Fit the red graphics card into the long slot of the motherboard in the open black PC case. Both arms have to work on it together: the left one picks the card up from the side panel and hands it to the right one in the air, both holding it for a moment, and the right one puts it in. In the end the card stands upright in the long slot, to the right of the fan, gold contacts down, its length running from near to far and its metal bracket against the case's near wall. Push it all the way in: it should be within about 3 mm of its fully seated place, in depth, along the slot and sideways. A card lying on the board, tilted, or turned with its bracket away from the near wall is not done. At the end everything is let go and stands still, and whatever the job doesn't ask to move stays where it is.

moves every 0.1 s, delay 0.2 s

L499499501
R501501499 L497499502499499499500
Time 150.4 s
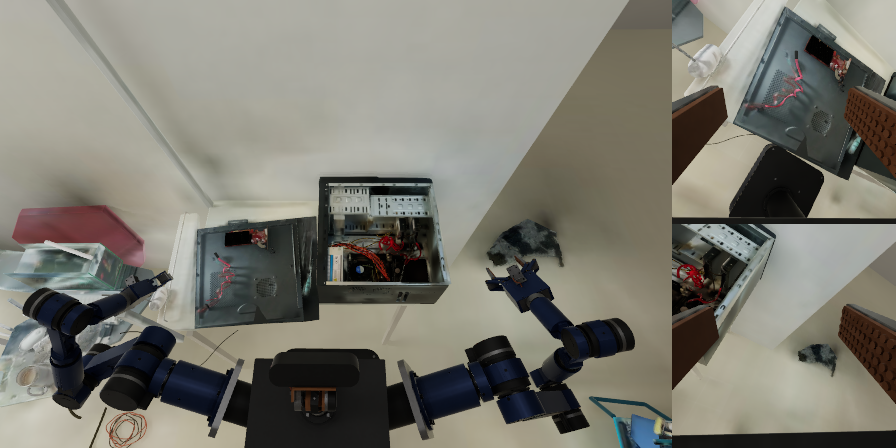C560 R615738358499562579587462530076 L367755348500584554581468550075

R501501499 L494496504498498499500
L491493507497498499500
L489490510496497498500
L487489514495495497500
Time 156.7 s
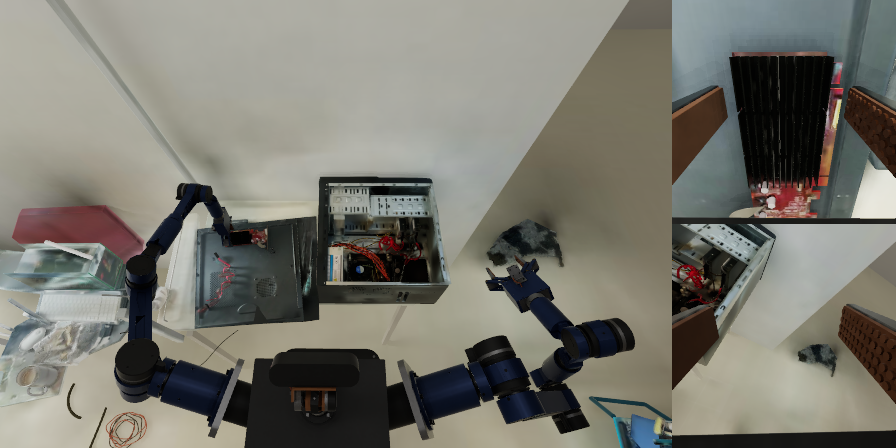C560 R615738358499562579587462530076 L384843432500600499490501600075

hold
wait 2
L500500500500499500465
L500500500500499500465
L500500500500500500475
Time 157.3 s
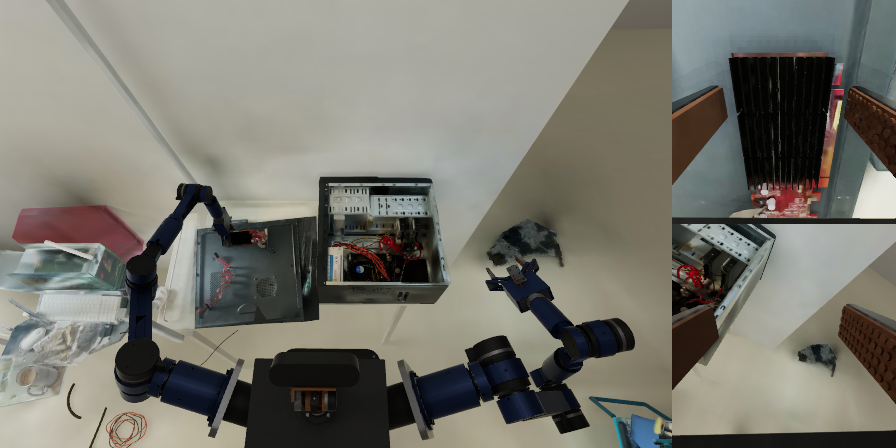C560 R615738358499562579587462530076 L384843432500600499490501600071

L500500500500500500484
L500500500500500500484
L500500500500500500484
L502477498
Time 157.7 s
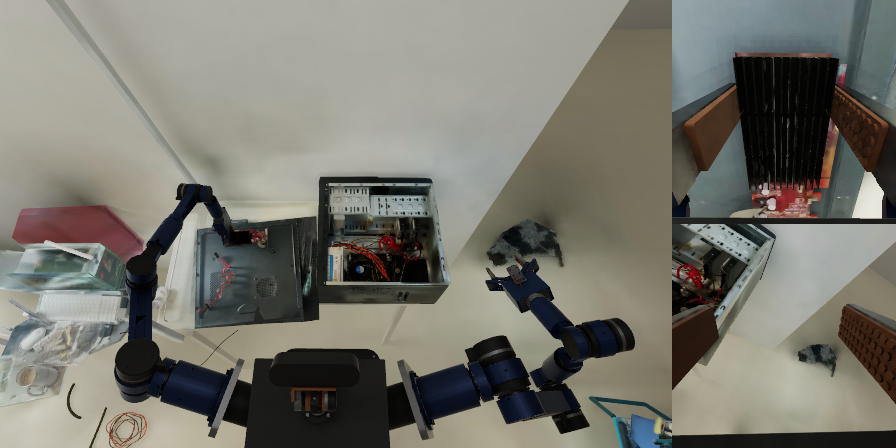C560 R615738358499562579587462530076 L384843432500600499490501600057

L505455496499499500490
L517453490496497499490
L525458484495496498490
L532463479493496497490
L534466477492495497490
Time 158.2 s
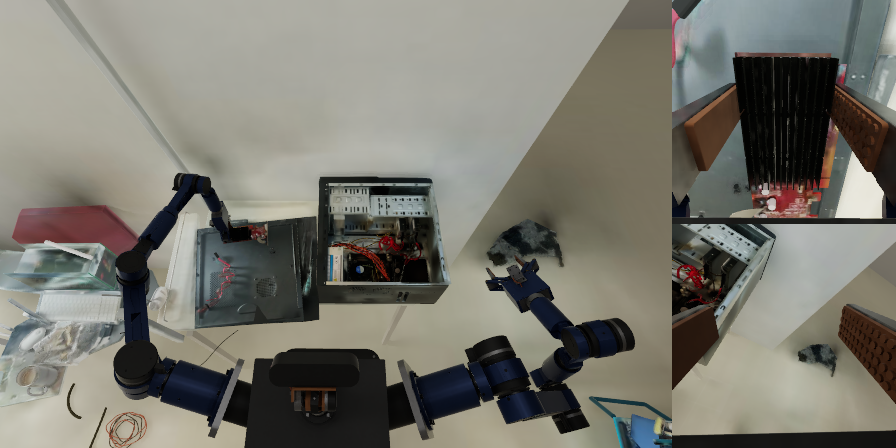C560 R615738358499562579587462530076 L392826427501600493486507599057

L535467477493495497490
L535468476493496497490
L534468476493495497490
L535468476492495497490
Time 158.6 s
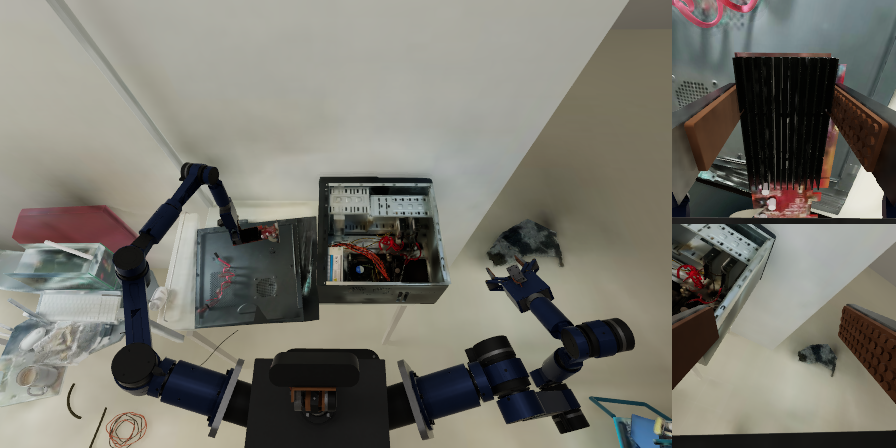C560 R615738358499562579587462530076 L405811416507598482478519596057

L535468476492495497490
L536469476493495497490
L536469476492495497490
L535468476492495497490
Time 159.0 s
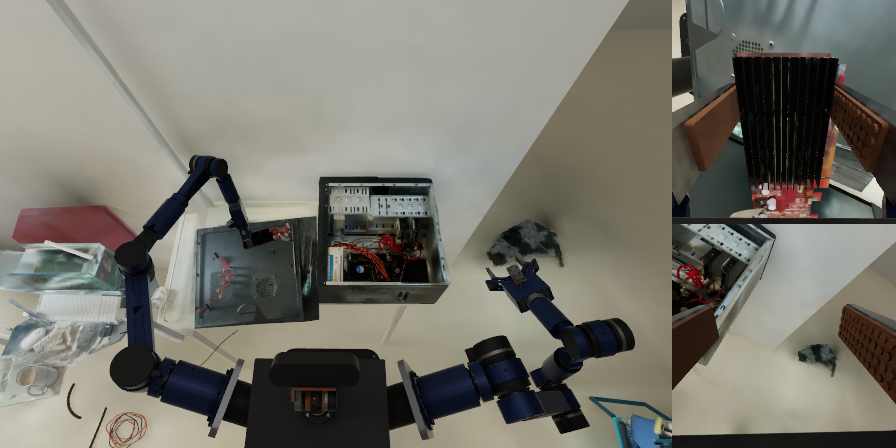C560 R615738358499562579587462530076 L421797405513595471471532590057

L535468476493495497490
L535468475492495497490
L535469475492496497490
L536469475492496497490
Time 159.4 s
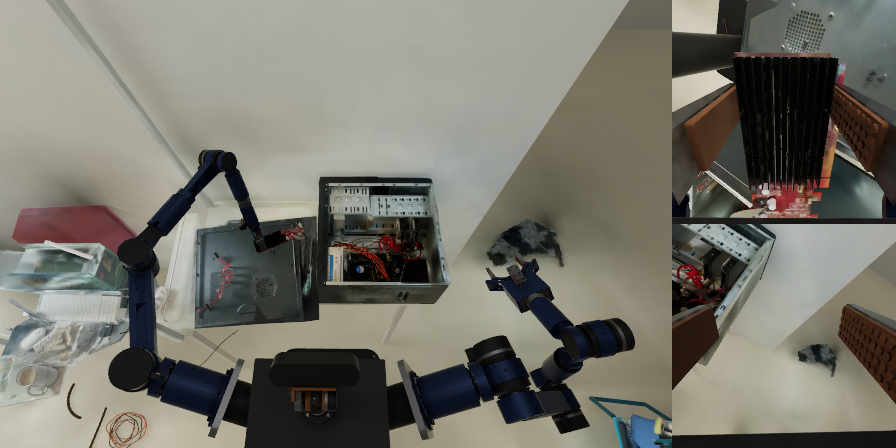C560 R615738358499562579587462530076 L434785395519590462465543583057

L535469475492495497490
L535469475493495497490
L535469475492495497490
L535468475492495497490
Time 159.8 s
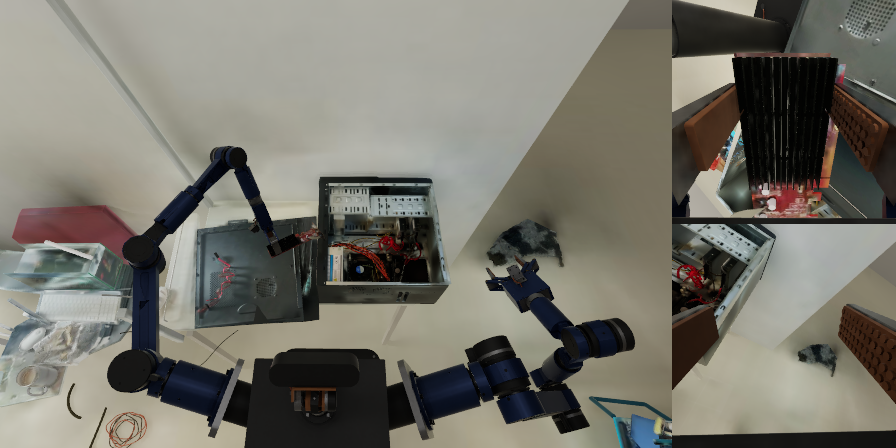C560 R615738358499562579587462530076 L452770383528583452460556573057

L520482486496497498490
L504497497
hold
hold
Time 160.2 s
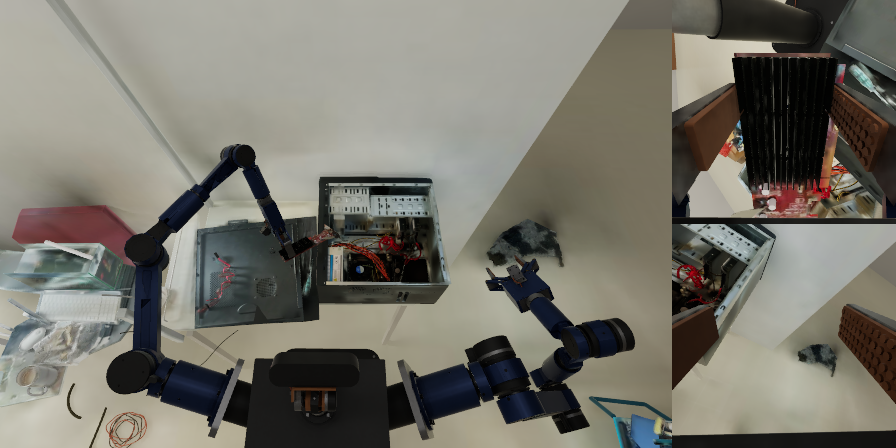C560 R615738358499562579587462530076 L461761376532579447459562567058

hold
R501499501
R502496502501500498500
R504492504501500496500
R505486508502500495500
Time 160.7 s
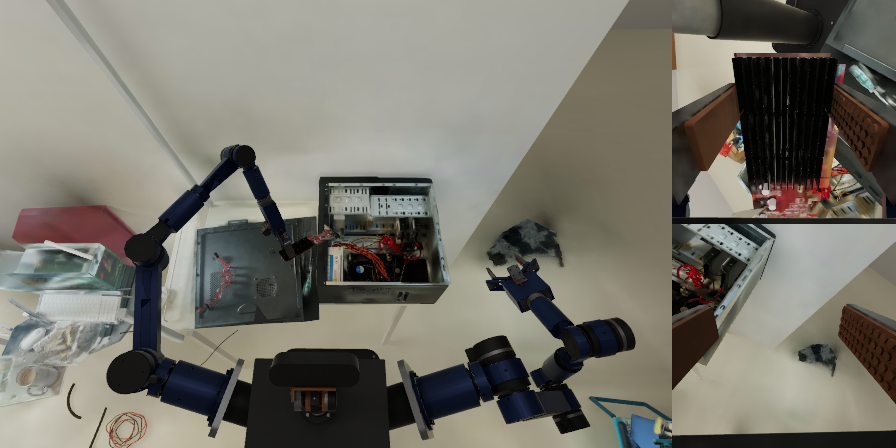C560 R615737358500562579587461530076 L461761376532579447459562567058

R506482510503500494500
R506478511503500492500
R504473514504499490500
R501470516505498489500
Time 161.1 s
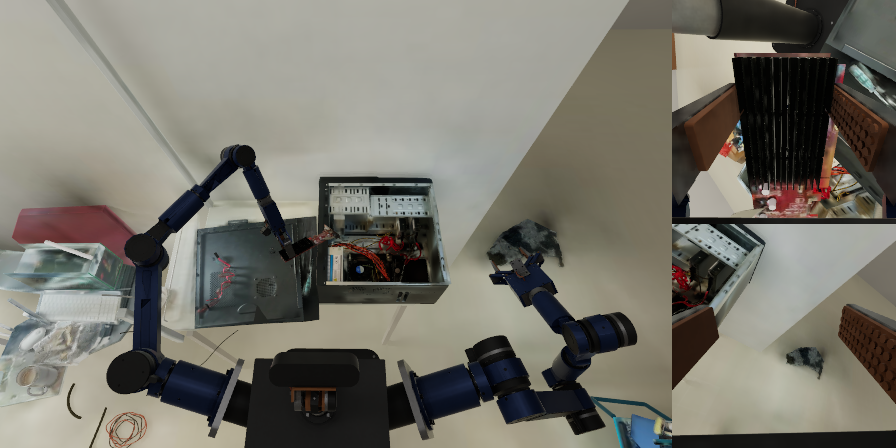C560 R617729362505558581583452529076 L461761376532579447459562567058

R496467518505498489500
R491466520504497488500
R484465522504496486500
R476464524505494486500
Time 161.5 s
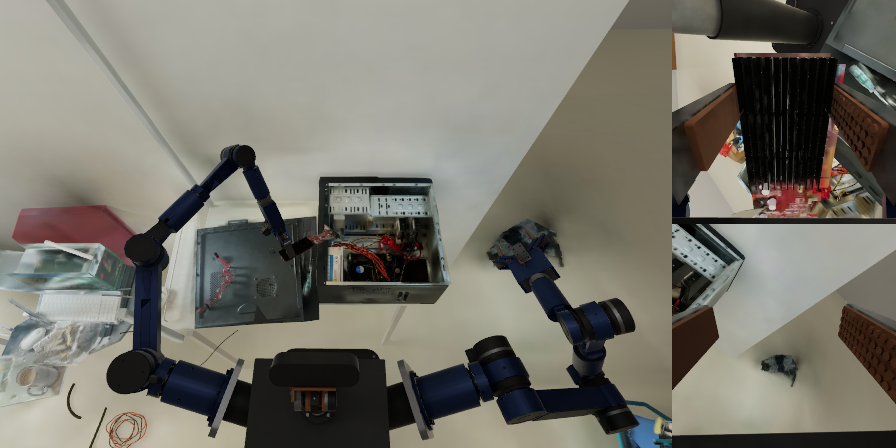C560 R616715370511550586573437527076 L461761376532579447459562567058

R468467525504493485500
R460471526503492485500
R450476526503490486500
R441481526503489486500
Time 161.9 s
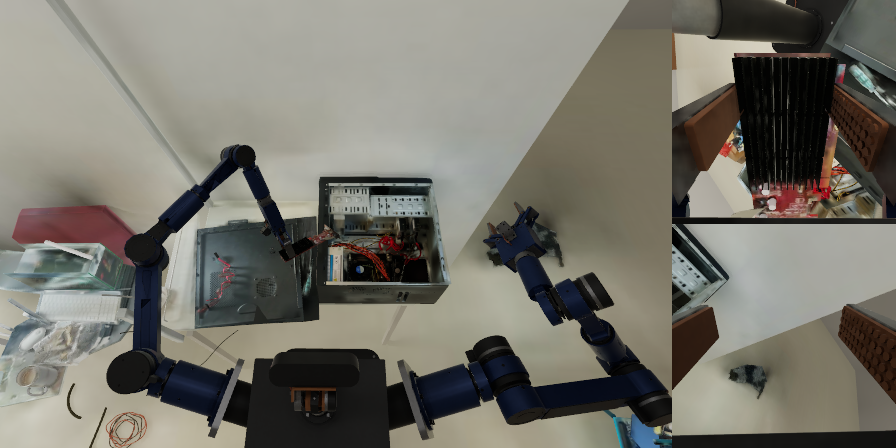C560 R603700381512542590555421529076 L461761376532579447459562567058

R435489524502488486500
R428498522501486486500
R421507519500485487500
R418517514498485488500
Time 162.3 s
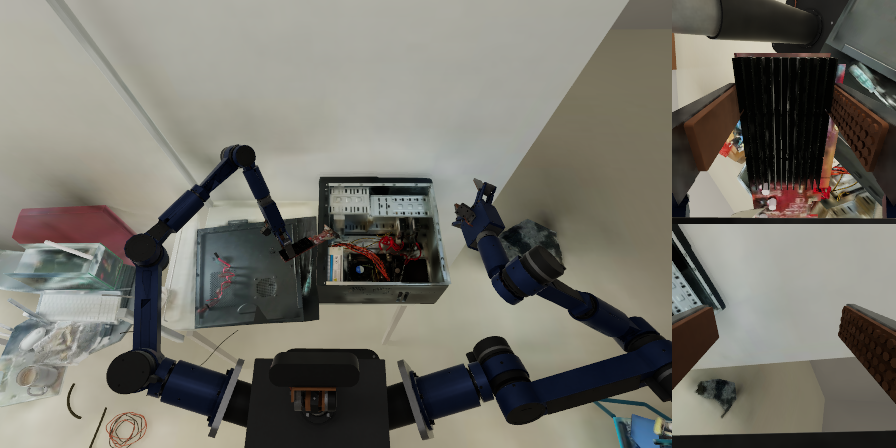C560 R575694392503537593532412534076 L461761376532579447459562567058

R416525508498485489500
R416532502497484490500
R416540496496484489500
R421545491495485491500
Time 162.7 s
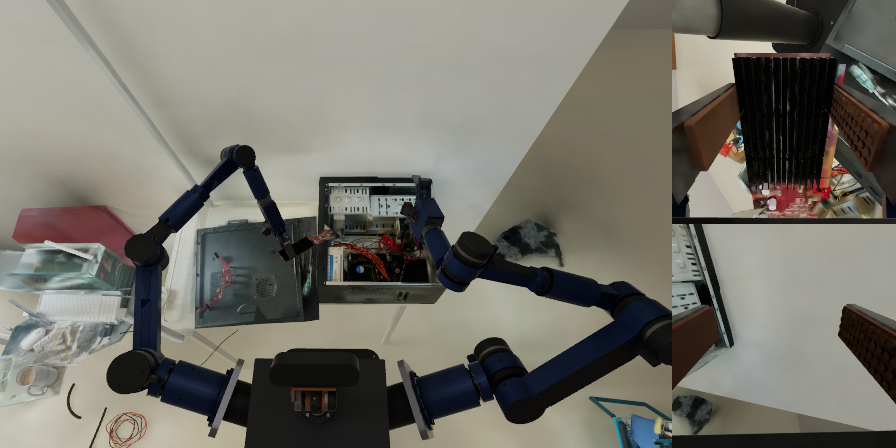C560 R539704397487540591509409541076 L461761376532579447459562567058

R425549485495484492500
R431551481495485493500
R437552476494487494500
R443550473494488495500
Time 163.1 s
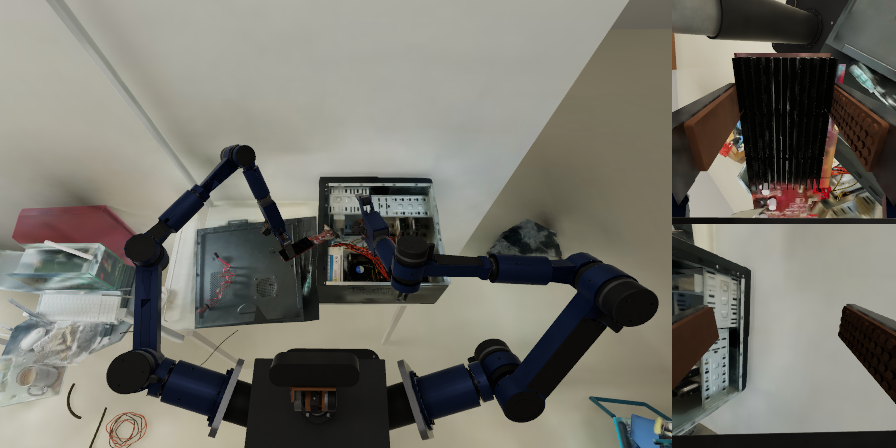C560 R506723391472549583488413547076 L461761376532579447459562567058

R451547471494488495500
R459542472495489496500
R467535475496492497500
R475529478496494497500
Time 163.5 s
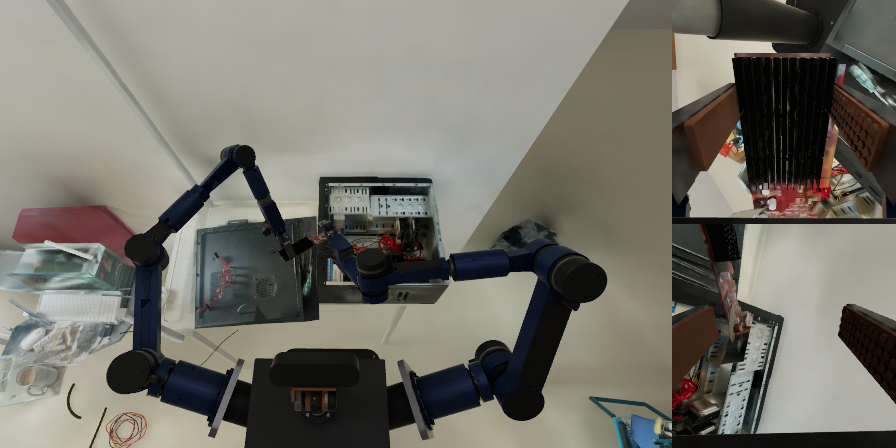C560 R484743380462557573474418551076 L461761376532579447459562567058

R483520484497495498500
R490512491499497499500
R497505497
hold
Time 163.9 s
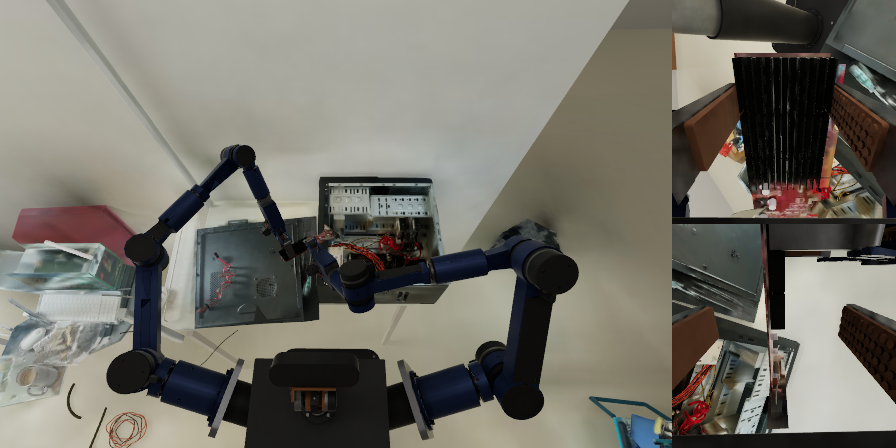C560 R476752374459561567468421552076 L461761376532579447459562567058

hold
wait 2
L505491492
L511483484501501500490
L511483484
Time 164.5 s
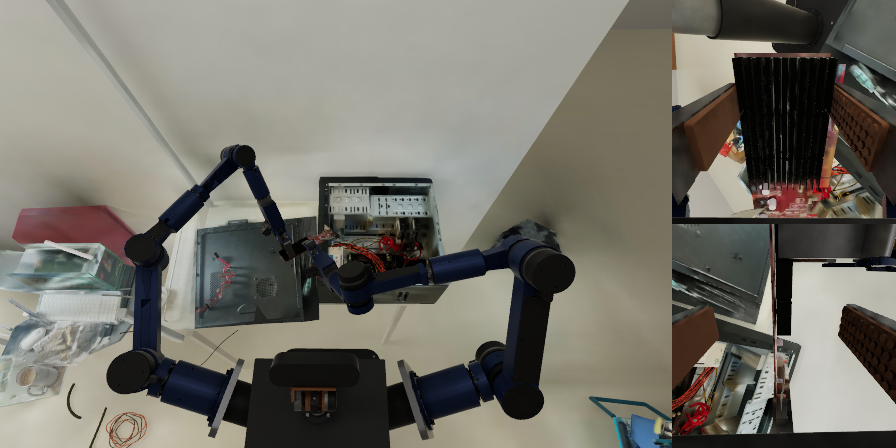C560 R476752373459561567468421552076 L461761375532578447459562567058

L509485486501500500490
L506489491
L503494495
L502498498
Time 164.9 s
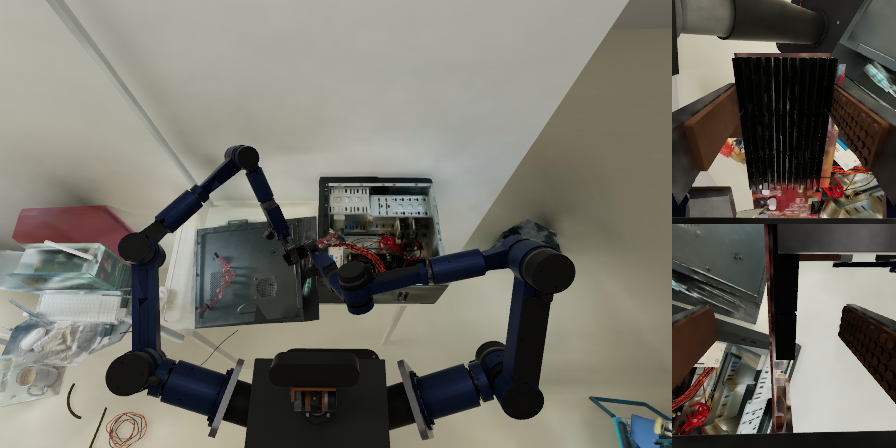C560 R476752373459561567468421552076 L466754368532579448459561568058

L501499499
hold
hold
hold
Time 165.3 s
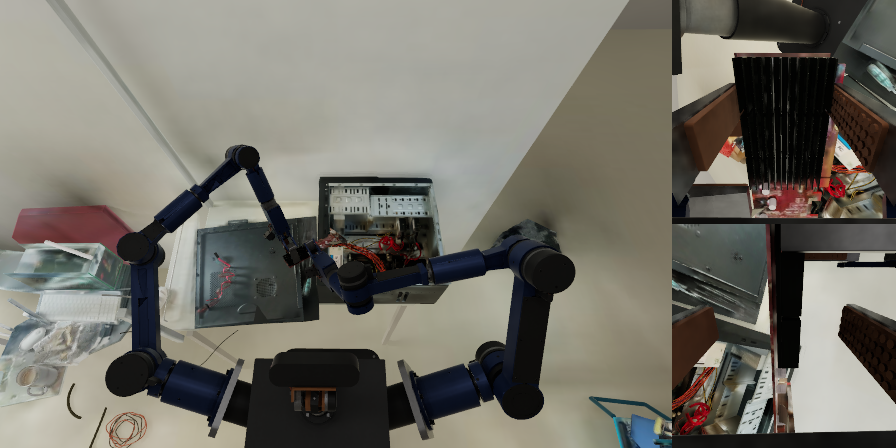C560 R476752373459561567468421552076 L466754368532579448459561568058

R500500500500500500460
R499500500500500500460
R500500500500500500460
R500500500500500500460
R500499500500500500470
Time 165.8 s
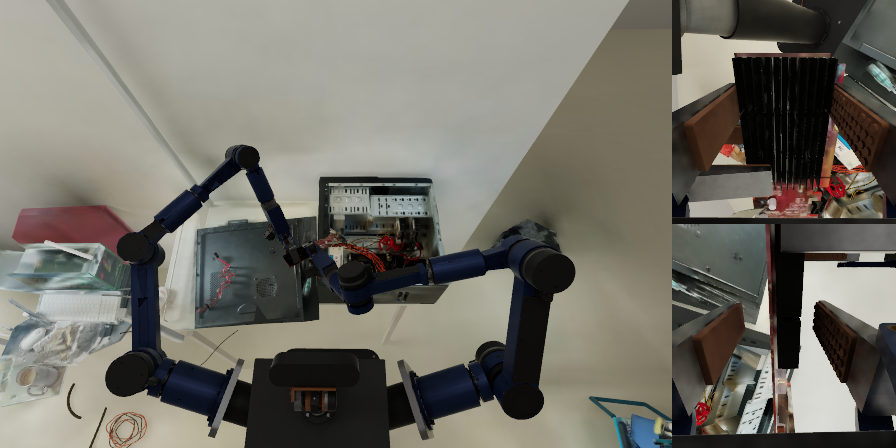C560 R476752373459561567468421552030 L466754368532579448459561568058

R500501499499500500483
R500500500500500500483
R500500500500500500483
hold
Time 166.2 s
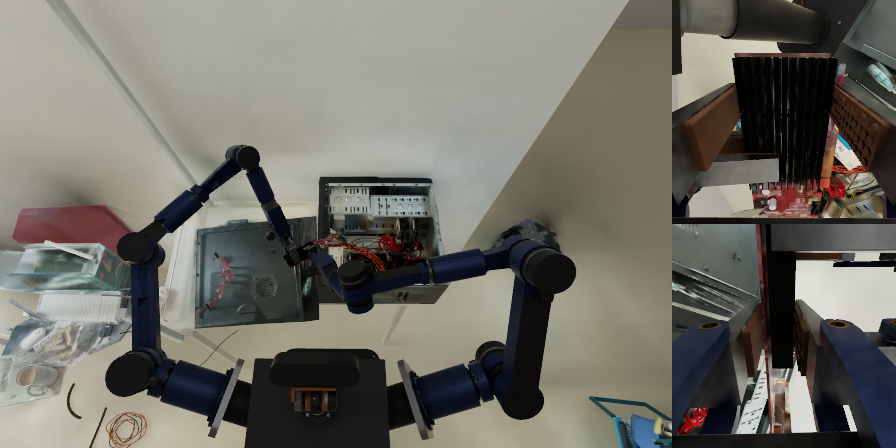C560 R476752374458561567468421552017 L466754368532579448459561568058

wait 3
L500500500501500500519
L500500500501500500519
L499500500500500500516
L499501500500500500506
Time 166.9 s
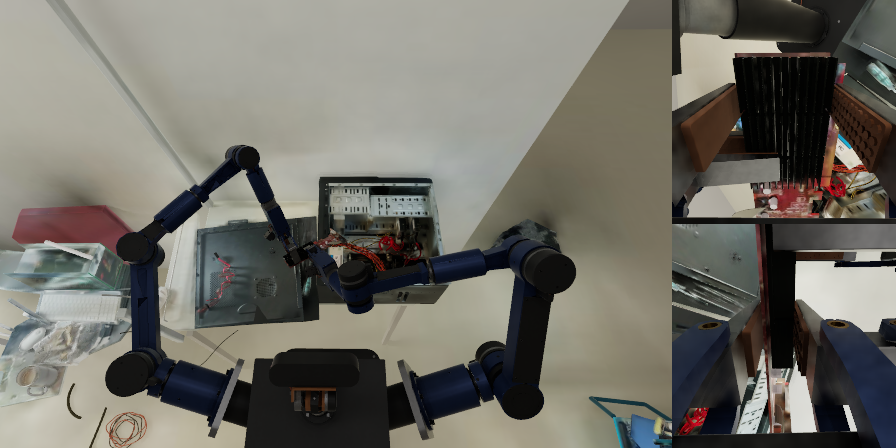C560 R476752373458562567468421553017 L466753368532579448459561568070

hold
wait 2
L489482509
L477464518
L470461513
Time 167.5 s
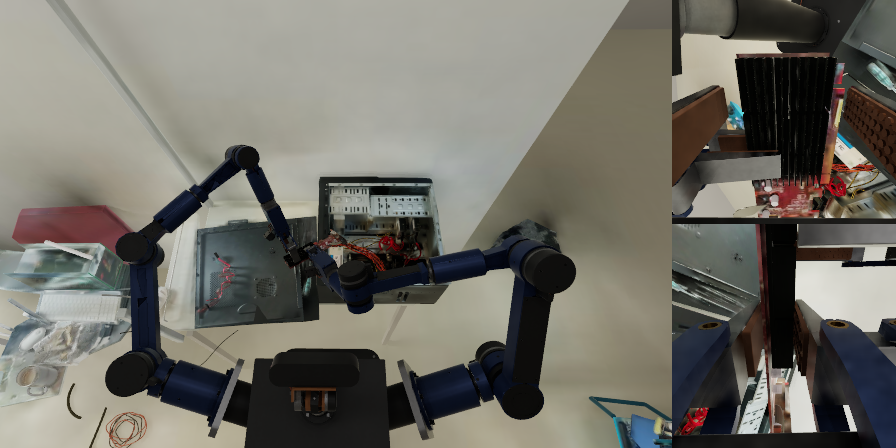C560 R476752373458562567468421553017 L464751369531579448460561568074

L466463504
L464463500
L464462501
L480479502
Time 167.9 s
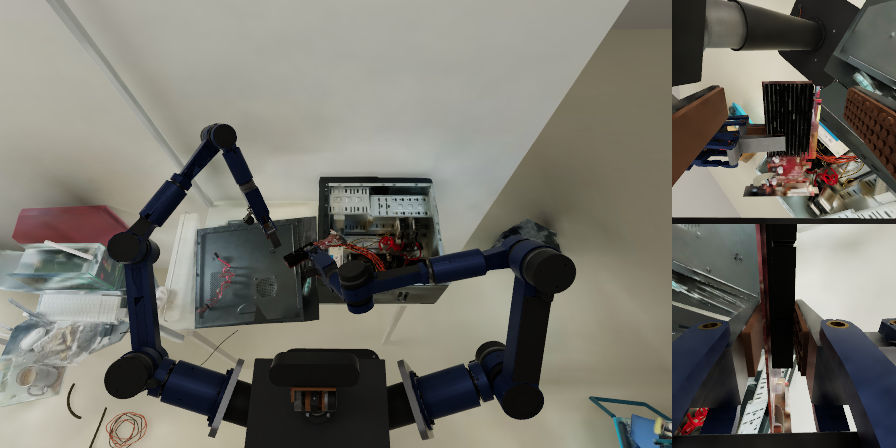C560 R476752373458562567468421553017 L449734372531579448460561568074

L496495501
hold
hold
hold
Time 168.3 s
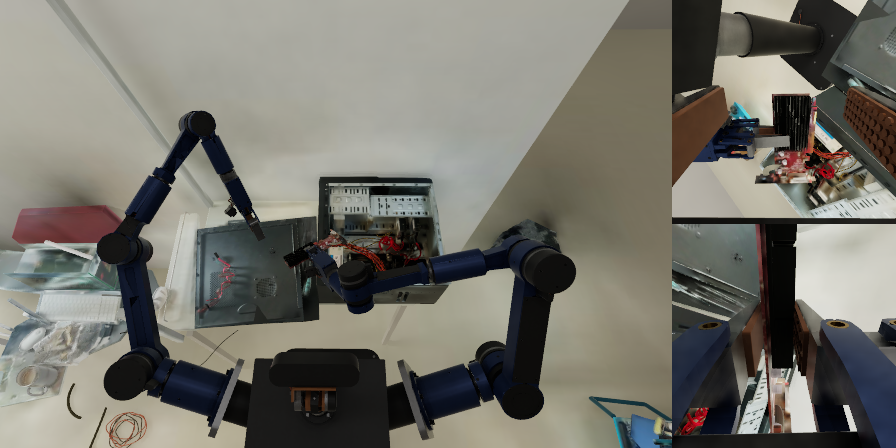C560 R476752373458562567468421553017 L444728372532579449460561568074

R505501505498504502490
R518505518491513505490
R535512534483525509490
R552520544477537514490
R567529545472546516490
R579536540469552515490
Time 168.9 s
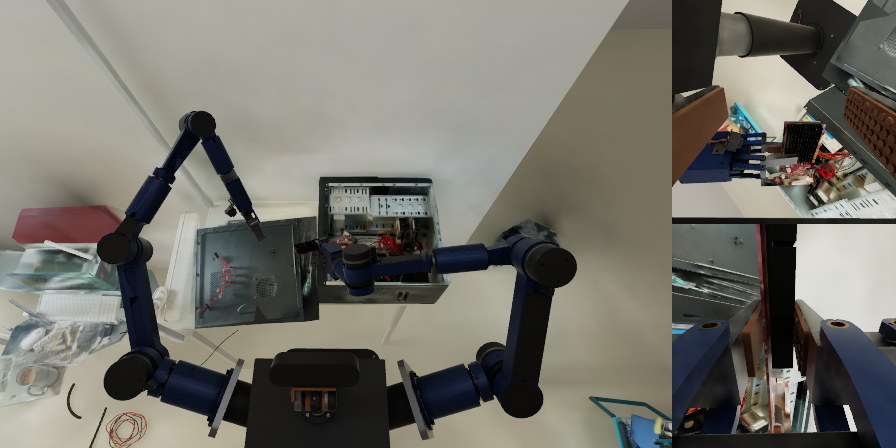C560 R487756383470570565495431572017 L444728372532580449460561568074

R586540531469556515490
R587542519469557513490
R582539507471554510490
R573533499475549508490
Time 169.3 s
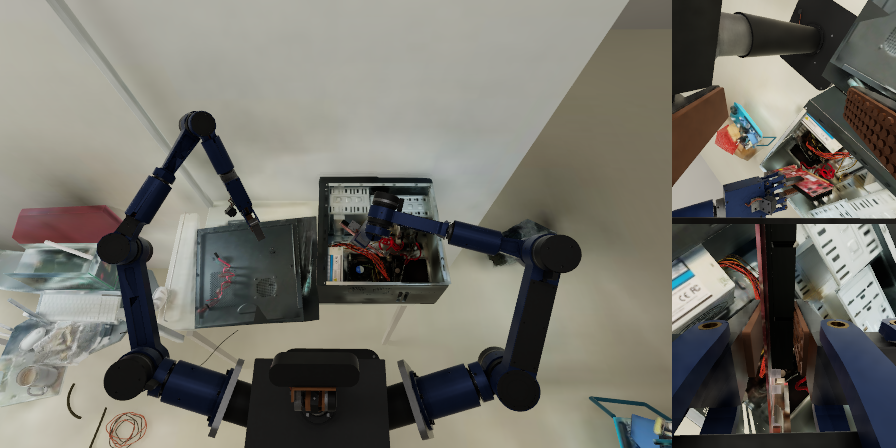C560 R526774399497594535577480561017 L444728372532580449460561568074

R561526494479541506490
R546519493484531503490
R525511495491518502490
R509504499497506501490
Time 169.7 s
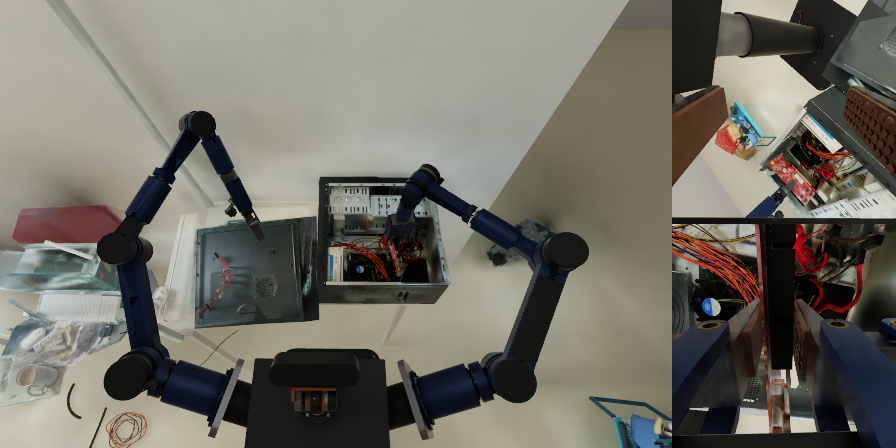C560 R553786397500600503600500505017 L444728372532580449460561568074

hold
hold
hold
hold
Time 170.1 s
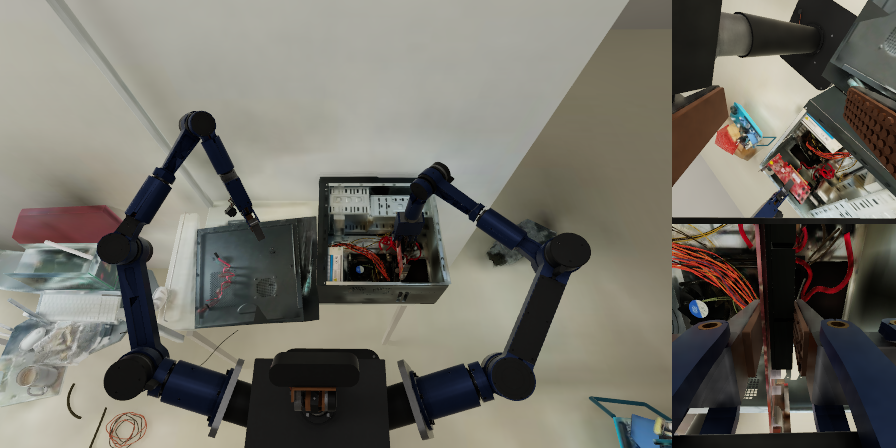C560 R555787397499600500600501500017 L444728372532580449460561568074

R501506499
R502511499
R502513498
R502514498
R502514498499501500490
R503514499
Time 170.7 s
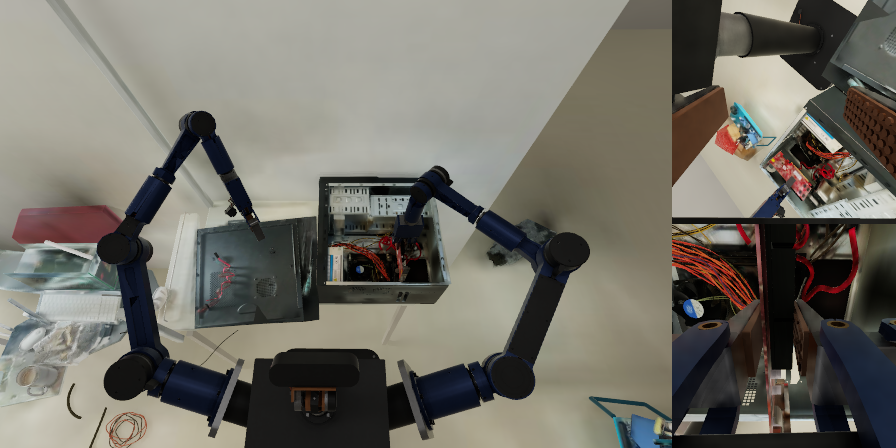C560 R555791396499600500600501500017 L444728372532580449460561568074

R502514498
R502511499
R501511499
R500513498
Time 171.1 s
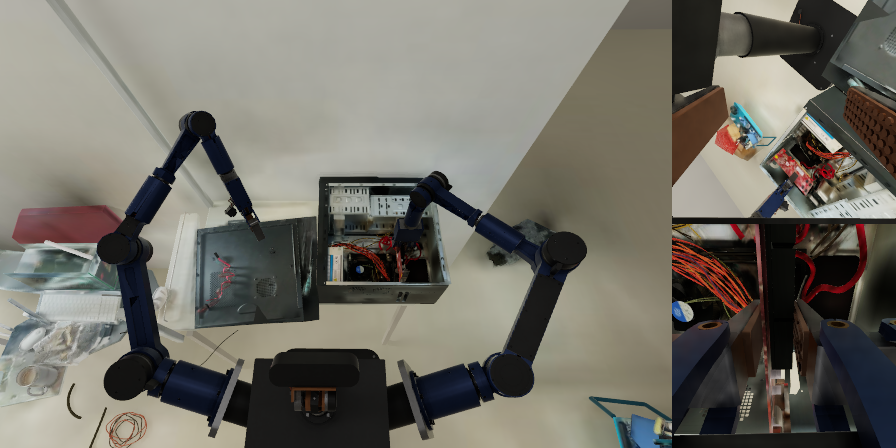C560 R557797395499600499600501499017 L444728372532580449460561568074

R500514497
R500513498
R500513498
R500514497
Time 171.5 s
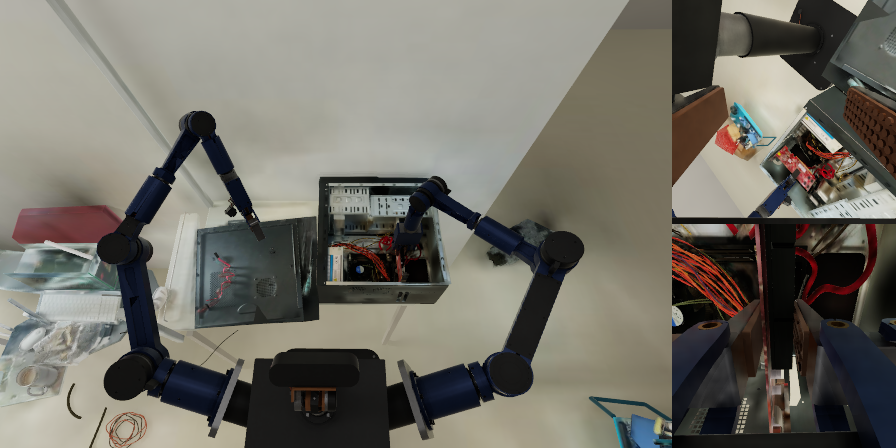C560 R557803395499600500600501499017 L444728372532580449460561568074

R501514497
R500511498
R500510498
R500510497
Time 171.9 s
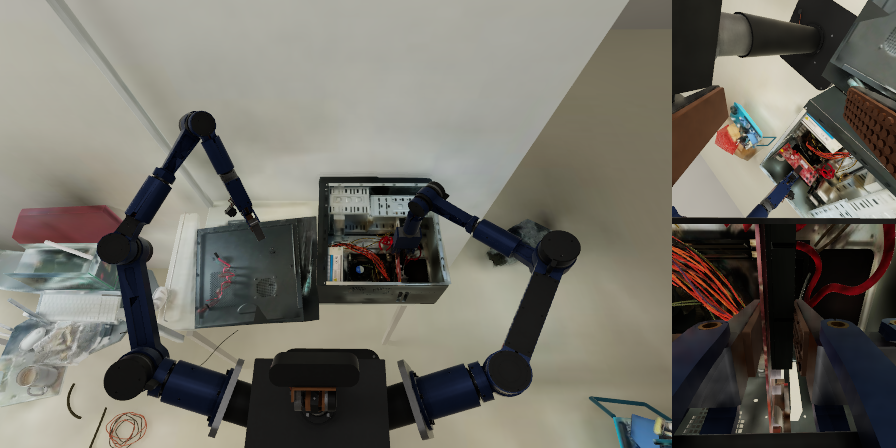C560 R557808394499600499600501499017 L444728372532580449460561568074

R500509496
R500508497
R500508498
R500507498
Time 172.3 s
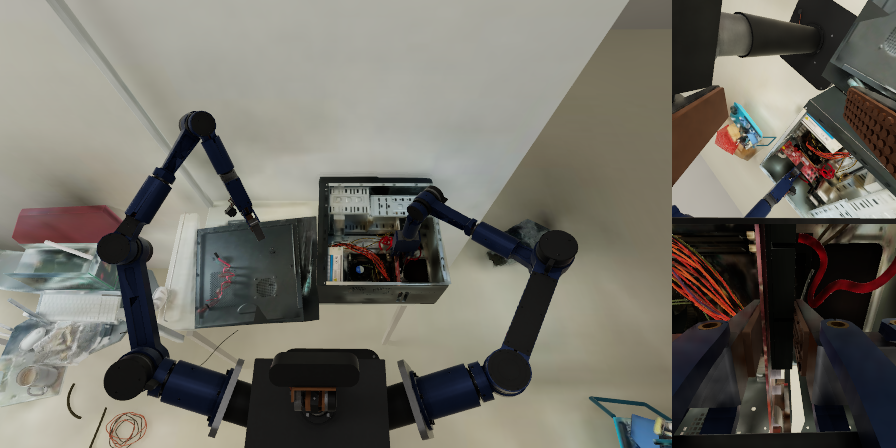C560 R557812393499600500600501499017 L444728372532580449460561568074

R500506498
R500506498
R500505498
R500504498
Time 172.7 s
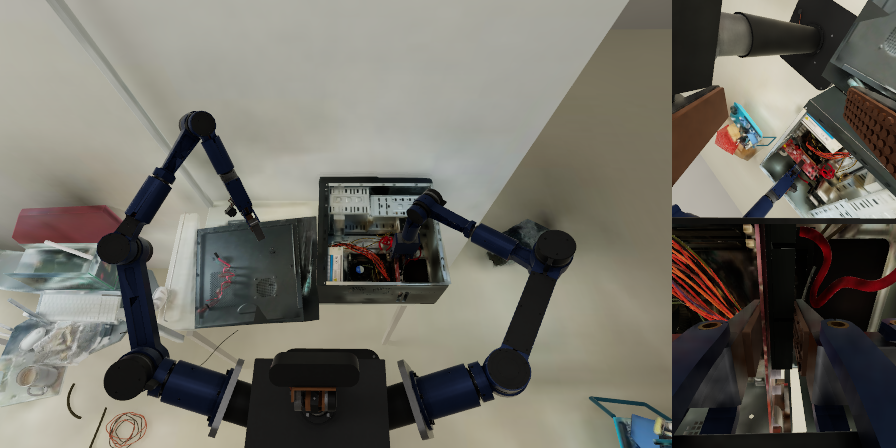C560 R557815392499600500600501499017 L444728372532580449460561568074

R500504498
R500504498
R500503499
R500503499
